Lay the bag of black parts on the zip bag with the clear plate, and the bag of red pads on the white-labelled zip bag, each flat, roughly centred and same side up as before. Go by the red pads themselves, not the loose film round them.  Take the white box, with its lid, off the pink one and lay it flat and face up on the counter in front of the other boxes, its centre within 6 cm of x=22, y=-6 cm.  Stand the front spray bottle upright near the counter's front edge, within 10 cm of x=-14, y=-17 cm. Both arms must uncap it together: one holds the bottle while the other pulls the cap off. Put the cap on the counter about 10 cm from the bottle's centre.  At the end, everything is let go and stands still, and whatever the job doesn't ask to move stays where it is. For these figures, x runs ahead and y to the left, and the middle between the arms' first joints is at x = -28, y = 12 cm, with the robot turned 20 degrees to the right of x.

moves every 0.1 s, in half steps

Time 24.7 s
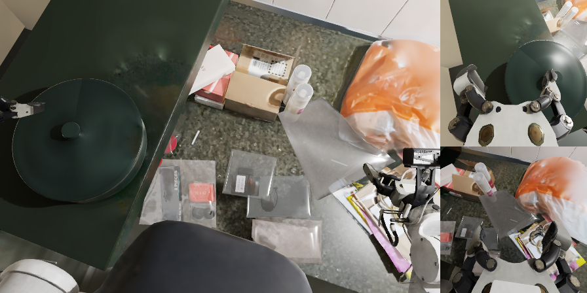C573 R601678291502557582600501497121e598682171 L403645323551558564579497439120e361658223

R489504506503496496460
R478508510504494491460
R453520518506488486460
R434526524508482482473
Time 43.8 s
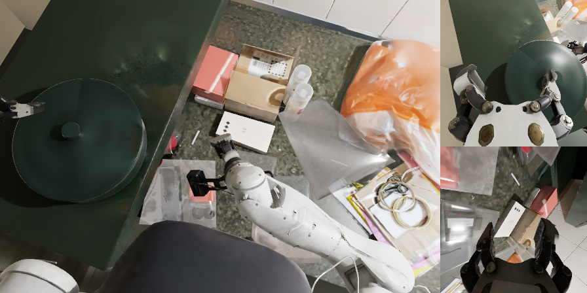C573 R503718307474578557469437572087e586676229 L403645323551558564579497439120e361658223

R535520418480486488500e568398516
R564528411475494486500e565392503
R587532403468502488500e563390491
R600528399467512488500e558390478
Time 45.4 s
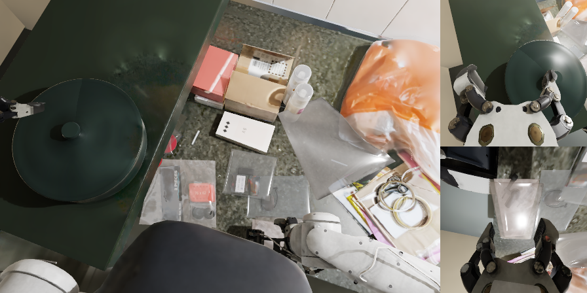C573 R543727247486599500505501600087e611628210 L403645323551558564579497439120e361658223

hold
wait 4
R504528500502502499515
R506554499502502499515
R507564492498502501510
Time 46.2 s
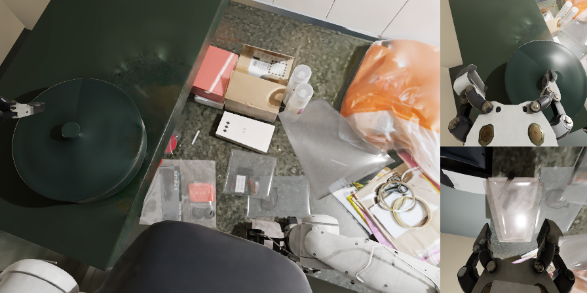C573 R544731248487599502506498600100e611630211 L403645323551558564579497439120e361658223

R503538494
R500530496
R496532500
R496534497
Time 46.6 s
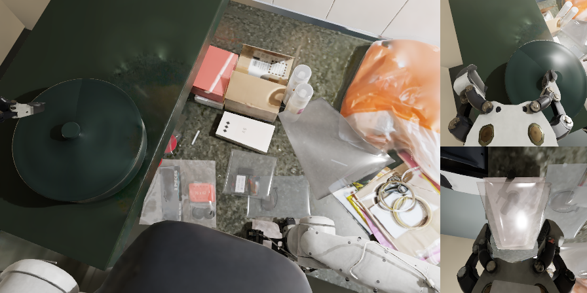C573 R544738247486599502507499600102e611633213 L403645323551558564579497439120e361658223

R496528497
R496522497
R496518497
R499518498
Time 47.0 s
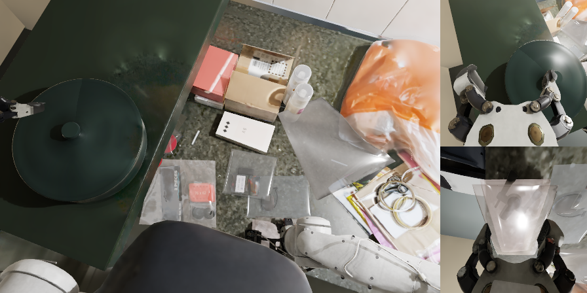C573 R543743247486599502507499600102e610636216 L403645323551558564579497439120e361658223

R499518498
R499516498
R497514499
R497510499
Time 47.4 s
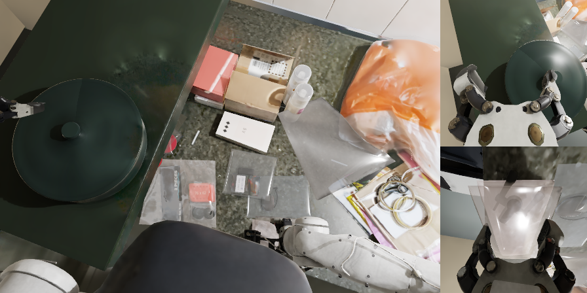C573 R543745247486599502507499600102e609637217 L403645323551558564579497439120e361658223

R499506498
hold
hold
hold
R500502500499500498460
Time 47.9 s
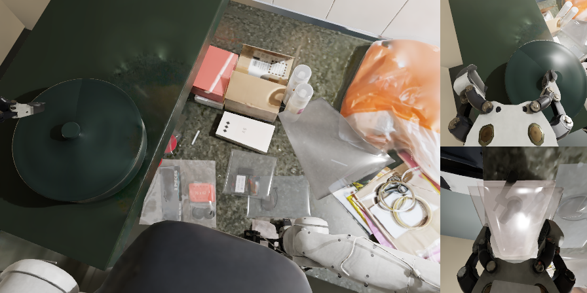C573 R543746247486599502507499600096e609637217 L403645323551558564579497439120e361658223

R500500500499500498460
R500500500500500500470
R501500502500500500481
R500500500500500500481
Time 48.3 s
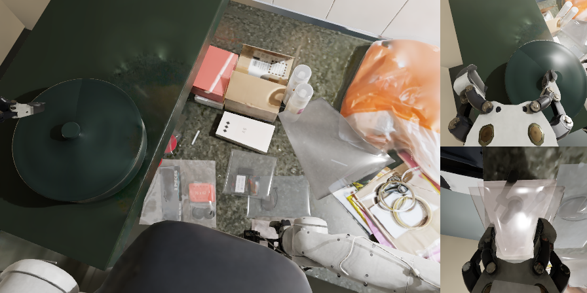C573 R543746247487599501507499600080e609637218 L403645323551558564579497439120e361658223

R500500500500500500481
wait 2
R499484503
R500470504
R503456535503492501490
R504452562503486501490
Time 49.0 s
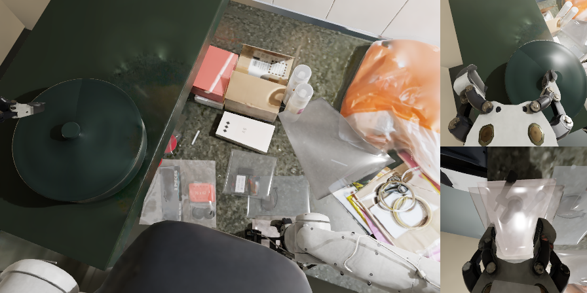C573 R544741249487599499503501600079e609634218 L403645323551558564579497439120e361658223

R506468583504484500490
R507484585504482500490
R509492579502482499490
R506494558502488499490
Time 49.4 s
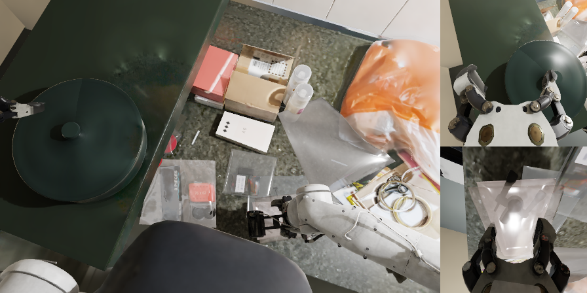C573 R545738263487599498491501600079e605631224 L403645323551558564579497439120e361658223

R504500550504490498490
R502506542502490499490
R501508540501492502490
R499506532501492502490
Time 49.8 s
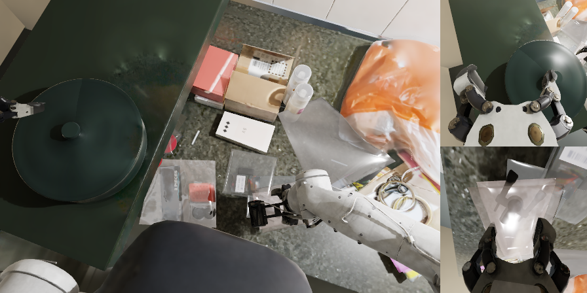C573 R547739271487599498485500599079e602632228 L403645323551558564579497439120e361658223

R499506528502494499490
R497502520
R498504513501496502490
R496508509
